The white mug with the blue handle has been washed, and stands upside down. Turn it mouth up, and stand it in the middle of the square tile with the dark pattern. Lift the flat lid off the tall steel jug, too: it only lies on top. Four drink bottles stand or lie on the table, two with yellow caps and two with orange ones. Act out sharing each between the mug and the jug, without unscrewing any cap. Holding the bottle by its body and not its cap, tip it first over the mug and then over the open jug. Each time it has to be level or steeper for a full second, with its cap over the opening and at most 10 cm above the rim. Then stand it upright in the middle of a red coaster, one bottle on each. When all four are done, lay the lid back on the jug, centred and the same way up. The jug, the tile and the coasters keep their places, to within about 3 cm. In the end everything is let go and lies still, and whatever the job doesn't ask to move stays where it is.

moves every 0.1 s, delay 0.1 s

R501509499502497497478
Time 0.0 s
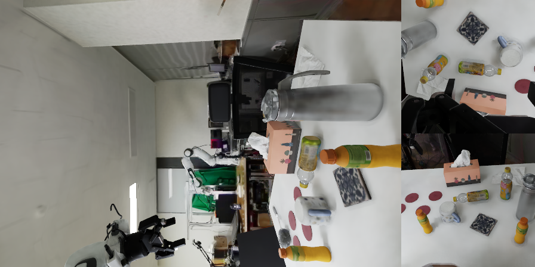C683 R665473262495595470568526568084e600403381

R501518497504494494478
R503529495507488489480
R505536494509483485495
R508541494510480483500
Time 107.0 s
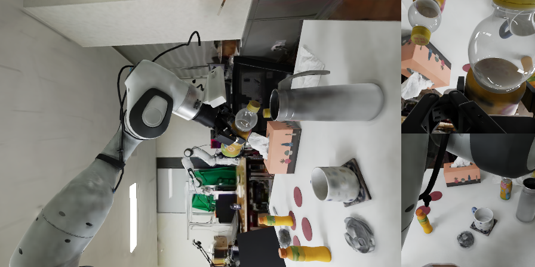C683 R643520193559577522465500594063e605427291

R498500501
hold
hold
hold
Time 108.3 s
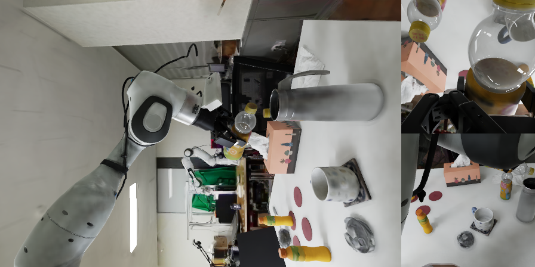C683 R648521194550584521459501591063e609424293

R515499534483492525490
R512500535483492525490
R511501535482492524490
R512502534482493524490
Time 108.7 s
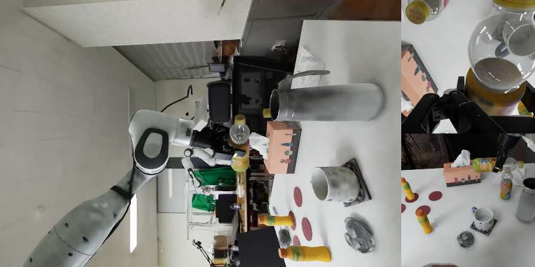C683 R657522200528595511450504587063e618415302

R514502534481493523490
R515502535480493522490
R518503535480492521490
R521504536479492520490
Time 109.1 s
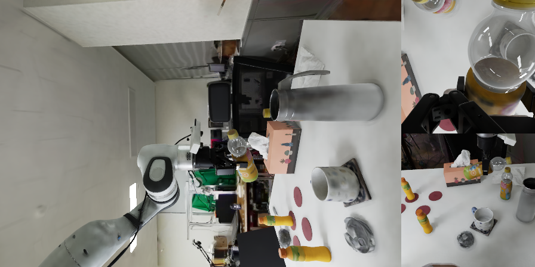C683 R665525207505600496443506582063e625409311

R523504536480492518490
R525505535480491516490
R518502529484493512490
R518503527485493510490
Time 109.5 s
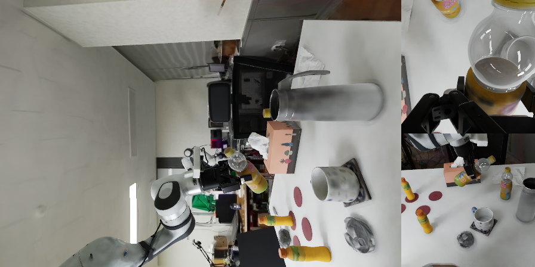C683 R675529216486596478436508576063e631407317

R519503526485492510490
R519503524486492509490
R525506528487492508490
R528508528487492508490
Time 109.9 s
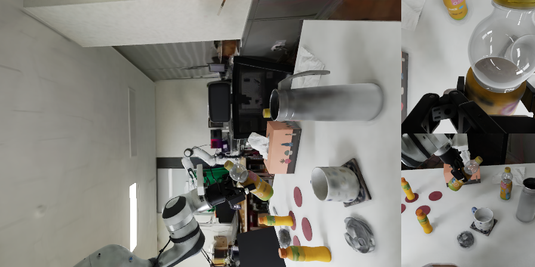C683 R683532222477590464431511571063e635407319

R527510528487492509490
R528514528488492509490
R530517527489492509490
R531518526489492509490
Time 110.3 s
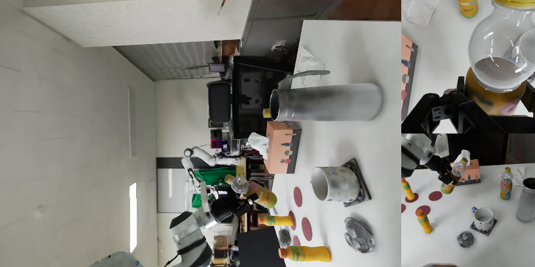C683 R692534229473584452426513566063e639408321

R533518525489492509490
R535517523490492508490
R537517523490491508490
R526512515493493506490
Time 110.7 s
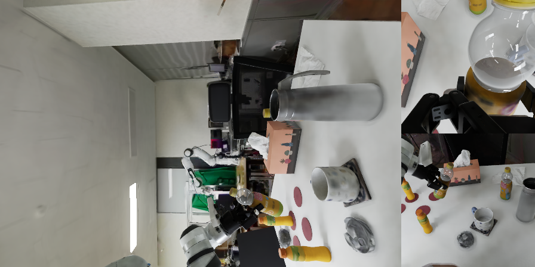C683 R703540238470575441420514559063e648411321

R527512515493493506490
R528512516492493506490
R533514520491492507490
R526512517493493506490
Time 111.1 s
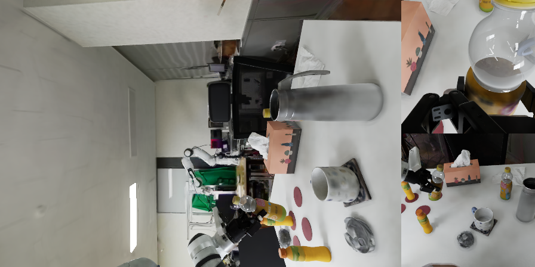C683 R712544243469569435417513554063e655415320

R529513518493492506490
R530514518493492506490
R534514520492491506490
R526512516494493505490
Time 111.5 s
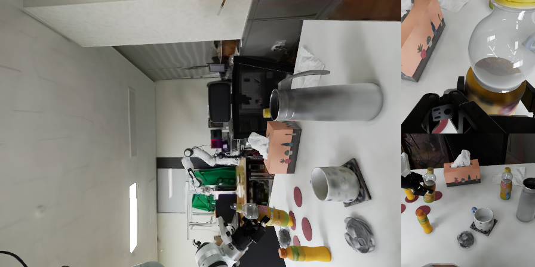C683 R721548249470563429413512548063e663420321

R528512518494492505490
R530512518493492506490
R535513521492491506490
R528511517494492505490
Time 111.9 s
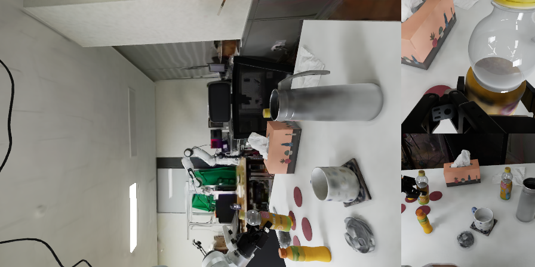C683 R730552255471558424410511542063e669426322

R530512519494492506490
R531512519494492506490
R535512521493491507490
R528510517494492506490
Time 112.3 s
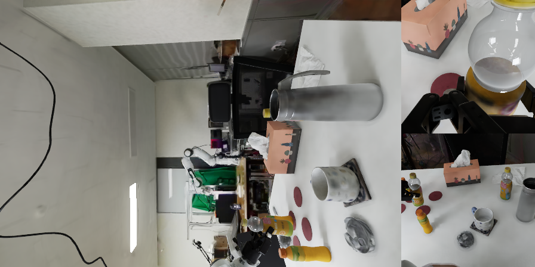C683 R739555261473553419408510537063e676432324

R530510519495491506490
R532510519495491507490
R537510521494490508490
R529507517495491508490
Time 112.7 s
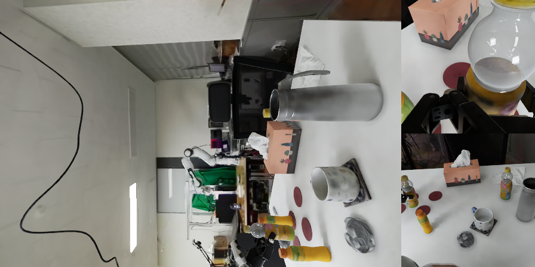C683 R748559267476549416406509532063e682439328

R532508519495490508490
R534508520495490509490
R535507520495489509490
R537507521496490509490
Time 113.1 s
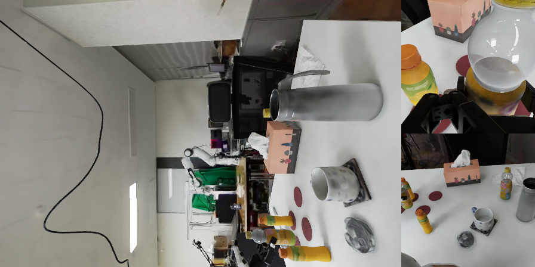C683 R757561273480545413404507526063e687446332

R536507521496491508490
R530506516496492507490
R526505514497493507490
R522504511497494506490
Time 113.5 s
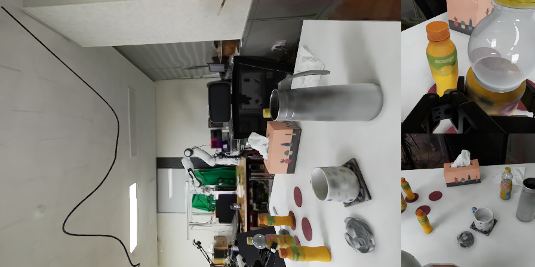C683 R766563279483542411402504521063e691453335

R520503510498495506490
R515501507498496505490
R513501507498496505490
R511502507498496505490
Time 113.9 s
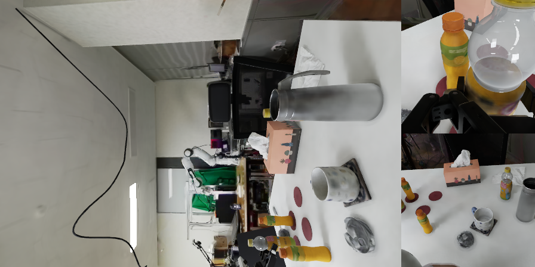C683 R771565282484541410402504520063e693458338

R510502508499496505490
R510502509499496505490
R509503508499496505490
R508505508499496505490
